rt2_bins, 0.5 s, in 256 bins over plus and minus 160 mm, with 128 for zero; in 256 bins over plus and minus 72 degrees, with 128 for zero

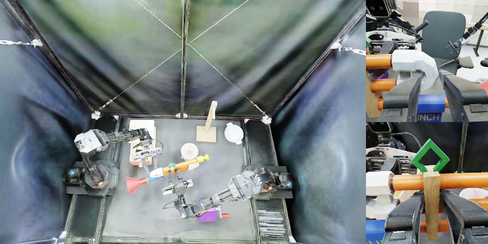R 14 46 215, 95 32 -2, 32 -95 -4, 17. L -4 147 220, -96 -28 4, -27 96 10, 25. Camera -228 11 1225, 45 -1 -89, 2 -100 3

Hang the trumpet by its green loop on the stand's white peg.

0 128 128 128 128 128 128 255 128 128 128 128 128 128 99
